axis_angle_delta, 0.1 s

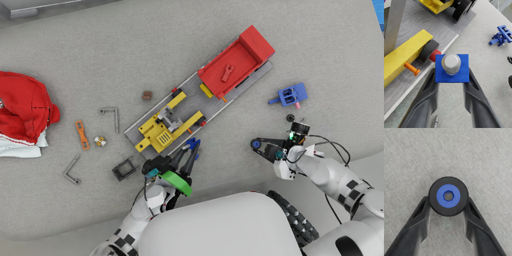R 213 -171 20, 46 63 -63, 86 -49 14, 25. L 245 -7 69, 72 -67 -18, -54 -70 46, 19. Camera 204 9 1023, 9 -3 -100, -22 -97 1

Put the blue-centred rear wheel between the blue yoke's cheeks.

right position: 0.0 -0.2 1.9; rotation: -0.89 -0.46 0.00 0.2; gripper: 0.0
left position: 0.0 0.0 0.0; rotation: 0.32 -0.94 -0.16 0.1; gripper: 0.0
